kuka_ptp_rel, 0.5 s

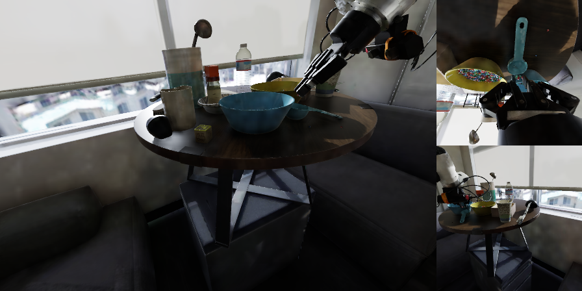R joints 4 -31 -6 -156 42 146 -76, 460 43 76, 44 41 -80, -68 73 0, 26. Camera 218 463 171, 74 -48 -47, -58 -81 -7

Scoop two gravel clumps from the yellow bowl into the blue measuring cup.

PTP_REL {A1 1.99, A2 1.89, A3 -0.88, A4 -0.69, A5 2.16, A6 2.67, A7 -2.00}
GRIP(0.0)
